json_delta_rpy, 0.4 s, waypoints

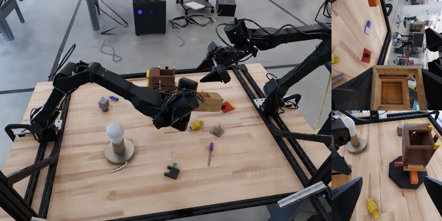R 43 -148 224, 4 82 -56, 99 -9 -6, 79. L -40 -96 177, 72 -63 -30, 22 -20 95, 53. Camera -659 95 726, 72 -11 -69, -15 -99 0

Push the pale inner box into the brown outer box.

{"right": {"position": {"x": -66.7, "y": -75.9, "z": -20.3}, "rotation": {"roll": 13.9, "pitch": 6.8, "yaw": 7.8}, "grip": 1.00}, "left": {"position": {"x": 0.2, "y": 0.0, "z": 0.0}, "grip": 0.15}}
